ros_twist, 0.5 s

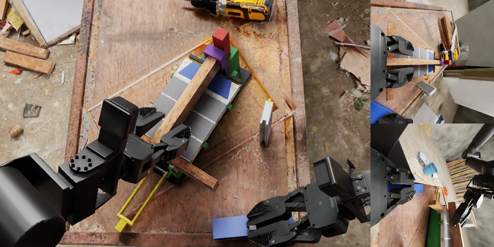R 209 -68 48, 7 91 -40, 93 -20 -29, 10. L 434 16 125, 48 -57 -67, -76 -65 0, 40. Camera 141 -52 849, 36 5 -93, -29 -94 -17

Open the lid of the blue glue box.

right_twist: {linear: {x: 0.022, y: -0.005, z: 0.016}, angular: {x: 0.14, y: 0.65, z: 0.00}}
right_gripper: {position: 0.000}
left_twist: {linear: {x: 0.000, y: 0.000, z: 0.000}, angular: {x: 0.00, y: 0.00, z: 0.00}}
left_gripper: {position: 0.040}
